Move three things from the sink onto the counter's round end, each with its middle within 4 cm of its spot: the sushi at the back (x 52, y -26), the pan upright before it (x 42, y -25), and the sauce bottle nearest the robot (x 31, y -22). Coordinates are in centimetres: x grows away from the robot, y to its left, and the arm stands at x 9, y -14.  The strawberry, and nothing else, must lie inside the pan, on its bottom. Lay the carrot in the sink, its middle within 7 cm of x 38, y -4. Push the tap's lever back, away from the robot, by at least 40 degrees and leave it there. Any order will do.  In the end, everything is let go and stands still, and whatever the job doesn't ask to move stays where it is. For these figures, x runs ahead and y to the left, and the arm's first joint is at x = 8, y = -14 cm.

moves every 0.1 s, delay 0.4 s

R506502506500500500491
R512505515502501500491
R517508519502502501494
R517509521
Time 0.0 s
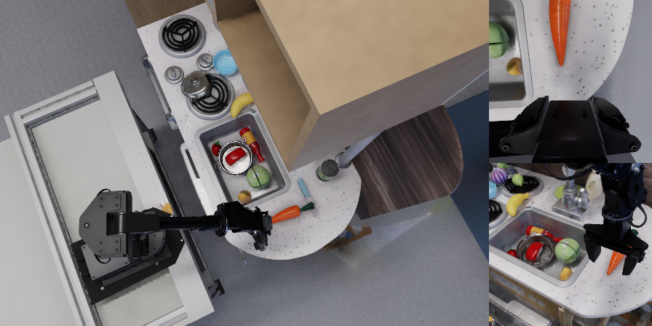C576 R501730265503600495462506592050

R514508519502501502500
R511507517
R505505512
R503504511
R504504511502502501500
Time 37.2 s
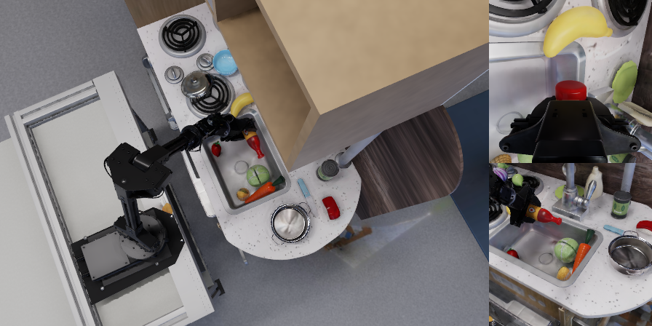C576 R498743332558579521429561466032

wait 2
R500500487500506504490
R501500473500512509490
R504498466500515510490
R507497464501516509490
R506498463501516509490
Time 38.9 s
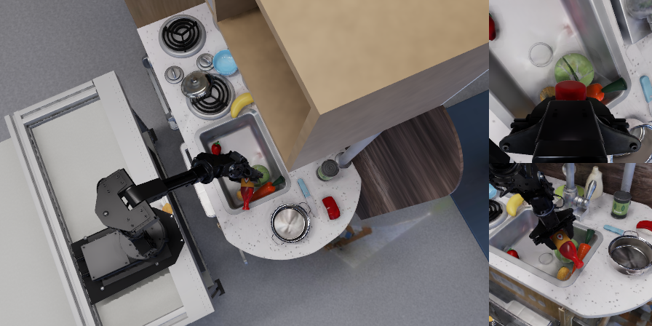C576 R498742298527596499404527511033

R505498470501514507490
R504499477501511506490
R504503481500508504490
R504507485500506503490
R503508487500505503490
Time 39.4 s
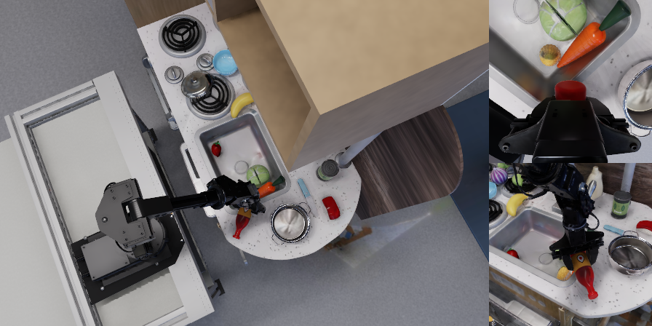C576 R497743279507600493407509536033

R502507490500504502490
R502506492500503502490
R502507495
R502509498
R502509499
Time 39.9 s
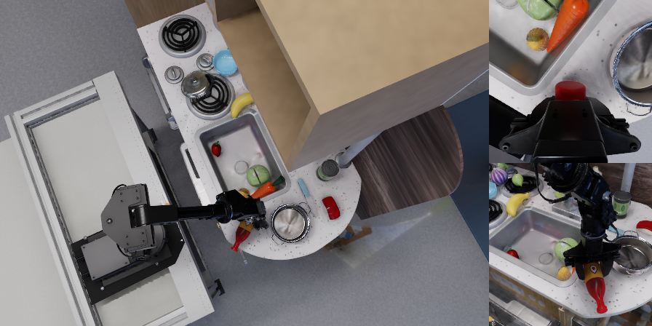C576 R498743272500600493411503546033

R502510498
R501507498500501500518
R501504499500501500518
R502503498500501500515
R502503498
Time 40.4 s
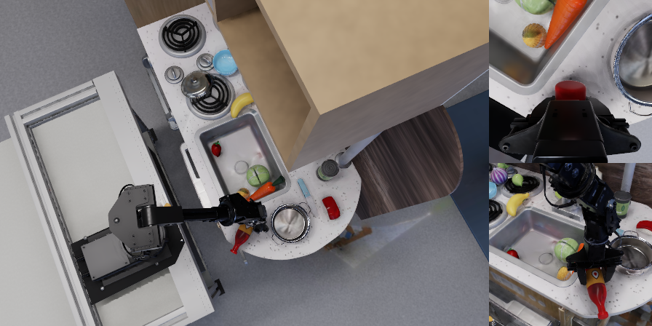C576 R498746271498600493412502547033

R501503499
R501503499
R501502499
hold
hold
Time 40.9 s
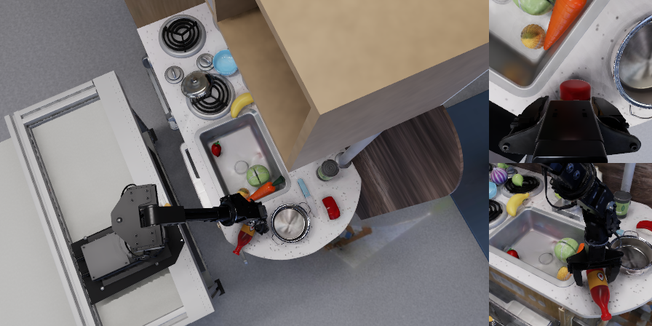C576 R498746271499600493412502547049

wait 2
R500492500
R500484499
R499474506501497502500
R499467514502494503500
R497475525503489505500
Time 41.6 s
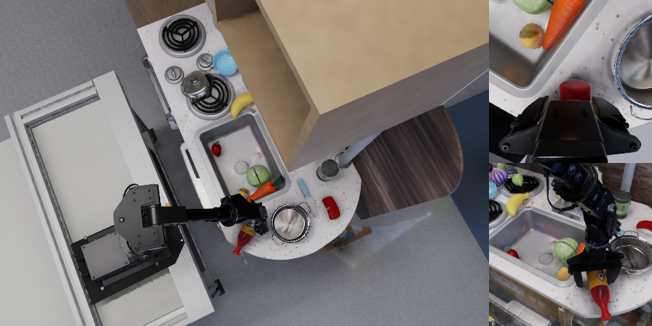C576 R498747270498600493412501547049

R494486534503485507500
R493492538503484509486
R492495538503484510486
R491499538503484511492
R490501538503484510500
